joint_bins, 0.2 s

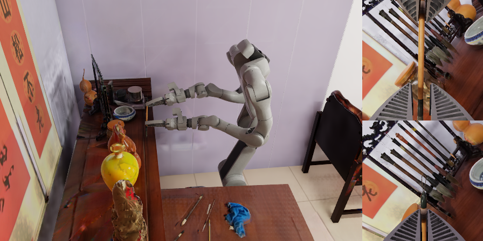R joints -96 0 -17 -141 47 -15 -38, 548 -121 455, 97 2 -24, -18 -62 -76, 8. L joints 87 7 38 -114 53 28 10, 553 -26 377, 98 -19 -9, -19 -62 -76, 29. Camera 517 1572 1486, -8 -82 -56, -99 10 0

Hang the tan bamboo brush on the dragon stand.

139 130 131 133 131 123 125 0 135 131 129 121 130 128 129 64
